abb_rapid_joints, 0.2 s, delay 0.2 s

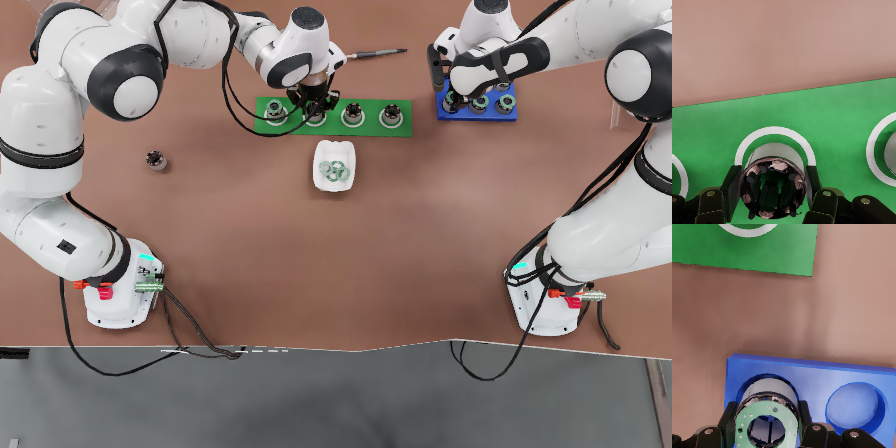R joints 5 20 17 -131 -13 149 -64, 486 -326 48, -1 -1 -100, 99 13 -1, 47. L joints -36 38 -12 -105 10 140 -44, 450 64 29, -1 0 -100, -14 -99 0, 47. Camera -238 3 1142, 31 -1 -95, 2 -100 1
T_ROB_R: MoveAbsJ [4.8,20.1,16.8,-130.9,-12.9,148.8,-64.4], vmax, fine, tool0;
T_ROB_R: g_MoveTo 46.8;
T_ROB_L: MoveAbsJ [-36.0,37.6,-11.9,-104.5,9.9,140.4,-44.1], vmax, fine, tool0;
T_ROB_L: g_MoveTo 46.9;

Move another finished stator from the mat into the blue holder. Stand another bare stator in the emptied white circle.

T_ROB_R: MoveAbsJ [5.0,21.2,16.3,-131.3,-13.6,150.3,-63.9], vmax, fine, tool0;
T_ROB_R: g_MoveTo 7.2;
T_ROB_L: g_MoveTo 6.5;
